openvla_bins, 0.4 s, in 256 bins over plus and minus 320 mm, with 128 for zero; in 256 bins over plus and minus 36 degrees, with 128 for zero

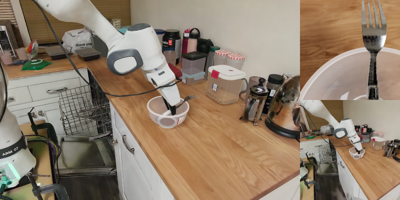R 86 38 771, 35 76 55, 33 45 -83, 31. Camera 465, 0 -88 -48

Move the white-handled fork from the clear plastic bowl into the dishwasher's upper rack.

128 126 127 128 128 128 2
